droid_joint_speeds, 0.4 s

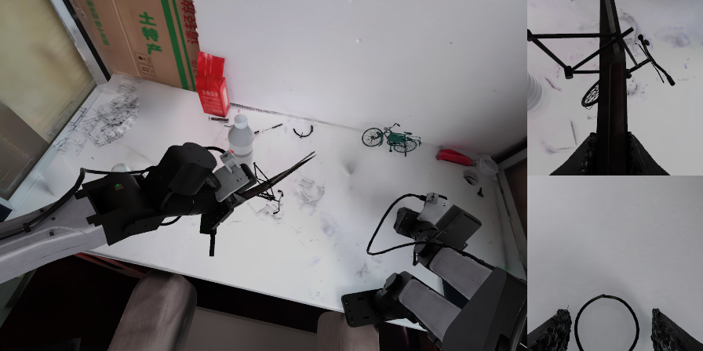R joints -45 64 7 14 -13 -12, 207 -561 14, 64 -36 -68, -48 -88 0, 53. L joints -60 110 92 -26 6 5, 251 -75 172, 26 -67 -70, -93 -36 0, 20. Camera 23 -58 678, 47 -14 -87, -15 -99 7

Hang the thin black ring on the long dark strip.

[-0.01, 0.00, -0.01, 0.01, -0.02, -0.01, 0.44, 0.00, 0.00, 0.00, 0.00, 0.00, 0.00, 1.00]
